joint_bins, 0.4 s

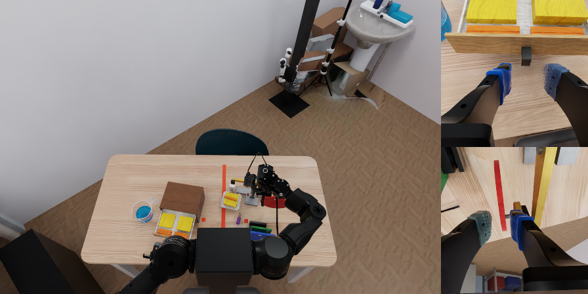R joints 76 47 -77 90 64 37 -87, 317 -182 231, 10 -22 -97, 97 -19 14, 21. L joints 49 -45 14 90 -38 4 -35, 121 234 100, 85 -15 -51, -17 -99 1, 33. Camera -180 -2 1279, 57 1 -82, 1 -100 -1

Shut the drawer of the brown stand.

128 128 128 128 128 128 128 58 108 132 133 124 129 127 142 87
